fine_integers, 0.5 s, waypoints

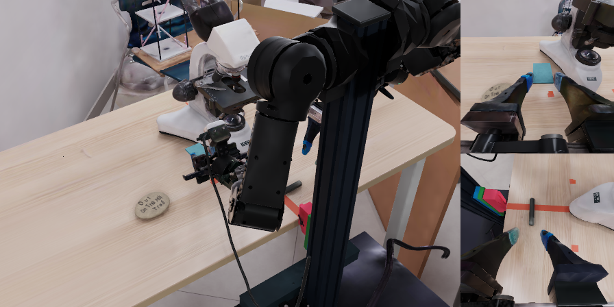R 171 -92 71, -4 71 -70, 100 5 0, 40. L 288 133 108, 95 -6 -30, -6 -100 1, 37. Camera -564 646 953, 63 -43 -65, -57 -82 0
17135,-9245,7118,-17041,-17885,-7110,4018,28785,13267,10848,25009,-700,18328,3717

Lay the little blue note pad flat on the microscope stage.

17136,-9233,7119,-17053,-17874,-7110,4024,26999,10492,22599,22899,-4832,17057,0
